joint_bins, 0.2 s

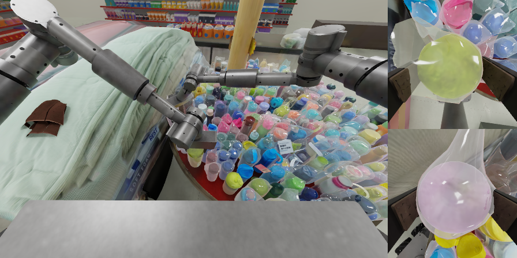R joints 0 91 11 -51 74 43 34, 690 131 241, 46 40 -79, 65 -76 -1, 75. L joints -24 86 9 -101 -88 61 -115, 416 -10 226, 26 -1 -97, -5 -100 0, 76. Torso joints 255. Base. Head 0 49. Camera 83 -1 751, 66 0 -75, 0 -100 0

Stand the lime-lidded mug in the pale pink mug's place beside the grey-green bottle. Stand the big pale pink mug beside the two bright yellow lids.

127 130 127 130 127 126 128 222 130 130 131 129 130 126 127 223 128 128 128 128 128 128
